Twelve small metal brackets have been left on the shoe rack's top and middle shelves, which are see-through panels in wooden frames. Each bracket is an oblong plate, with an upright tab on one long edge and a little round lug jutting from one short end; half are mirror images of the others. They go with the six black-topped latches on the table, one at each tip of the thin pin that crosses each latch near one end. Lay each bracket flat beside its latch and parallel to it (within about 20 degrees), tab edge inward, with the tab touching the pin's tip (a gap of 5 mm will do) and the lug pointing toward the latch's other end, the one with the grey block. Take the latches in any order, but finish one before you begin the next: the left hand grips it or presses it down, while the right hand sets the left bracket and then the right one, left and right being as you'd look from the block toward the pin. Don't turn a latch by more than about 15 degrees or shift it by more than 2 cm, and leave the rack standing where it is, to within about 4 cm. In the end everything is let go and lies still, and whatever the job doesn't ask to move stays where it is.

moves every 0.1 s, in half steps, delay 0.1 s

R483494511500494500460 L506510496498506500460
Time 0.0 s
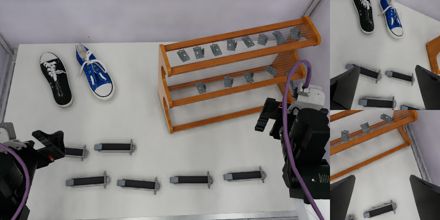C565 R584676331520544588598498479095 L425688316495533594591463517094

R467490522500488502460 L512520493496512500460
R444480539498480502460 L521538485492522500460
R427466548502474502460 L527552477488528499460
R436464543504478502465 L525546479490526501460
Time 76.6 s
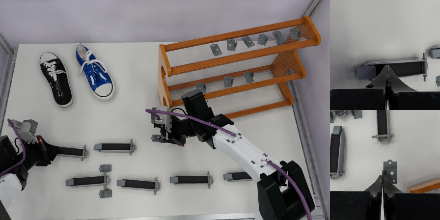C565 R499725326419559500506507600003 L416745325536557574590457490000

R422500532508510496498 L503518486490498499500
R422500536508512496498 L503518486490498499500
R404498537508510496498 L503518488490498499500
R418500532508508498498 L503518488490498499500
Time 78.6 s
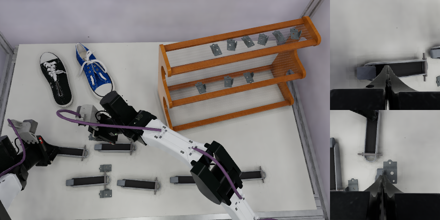C565 R447731328419559499505508600003 L416745325536557574590457490000

R453516519512510505499 L503518486490498499500
R461510520512508505498 L503518486490498499500
R465508520512510505499 L503518486490498499500
R465508520512508505499 L503518488490498499500
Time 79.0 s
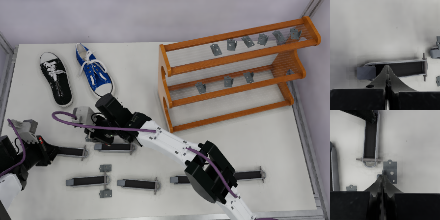C565 R444734328420560499505509599003 L416745325536557574590457490000

R465512520512510505498 L503518486490498499500
R465518520512508505499 L503518486490498499500
R467516518512508505498 L503518488490498499500
R471510518512508505498 L503518486490498499500
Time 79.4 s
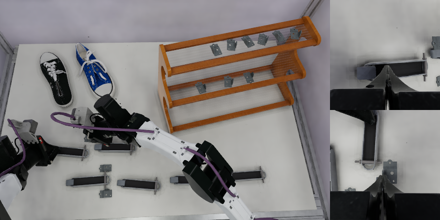C565 R443736328420559499505509600002 L416745325536557574590457490000

R473504519512508505498 L503518488490498499500
R473500519512508505499 L503518488490498499500
R473500519512508505498 L503518488490498499500
R473500519512508505498 L503518488490498499500
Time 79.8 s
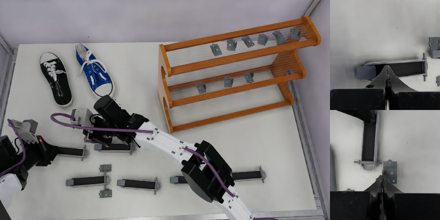C565 R442737328420559499505508600003 L416745325536557574590457490000

R477500517510508505499 L503518488490498499500
R485500513508506502499 L503518488490498499500
R493498512504504502499 L503518486490498499500
R497496510 L503518486490498499500
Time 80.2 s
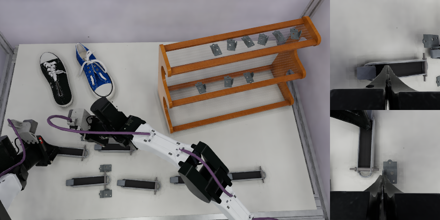C565 R439737330419558504508504600003 L416745325536557574590457490000

R500496504 L503518486490498499500
L503518488490498499500
R504502500 L503518486490498499500
R504502500 L503518486490498499500
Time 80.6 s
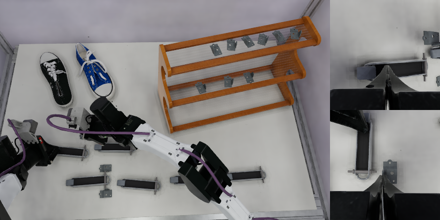C565 R439736330418557505508503600002 L416745325536557574590457490000

R504502500 L503518488490498499500
R504502500 L503518488490498499500
R504502500 L503518486490498499500
R504502498 L503518486490498499500
R504502498 L503518486490498499500
R504502498 L503518488490498499500
R504520504500500500499 L503518486490498499500
R506536508500502502499 L503518486490498499500
R504542508 L503518486490498499500
R502550500 L503518486490498499500
R498548496 L503518488490498499500
R496536492 L503518486490498499500
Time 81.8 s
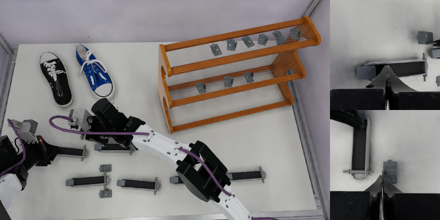C565 R439740331418557506509503600002 L416745325536557574590457490000

R496526494 L503518488490498499500
R498520494 L503518486490498499500
R498518492 L503518486490498499500
R499520490 L503518488490498499500
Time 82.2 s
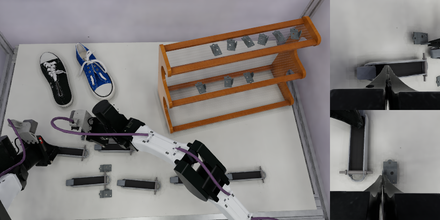C565 R438743331418556506509503600002 L416745325536557574590457490000

R499520486 L503518488490498499500
R499520482 L503518486490498499500
R499522476 L503518486490498499500
R500520470498498496499 L503518488490498499500
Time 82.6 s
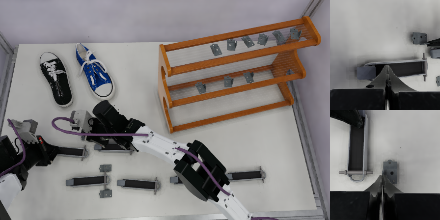C565 R438743331417556506510503599002 L416745325536557574590457490000

R495512474 L503518488490498499500
R495506480 L503518486490498499500
R497504484 L503518486490498499500
R499504488 L503518486490498499500
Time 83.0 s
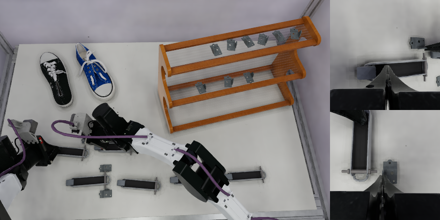C565 R438745329418557505509504600002 L416745325536557574590457490000

R499504488 L503518488490498499500
R499504486 L503518488490498499500
R499504488 L503518486490498499500
R499502490 L503518486490498499500
R500500494 L503518488490498499500
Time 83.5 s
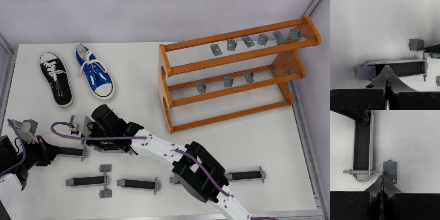C565 R438746328418557505508504600002 L416745325536557574590457490000

R504500496 L503518488490498499500
R504500498 L503518486490498499500
R504500498 L503518486490498499500
R504500498 L503518486490498499500
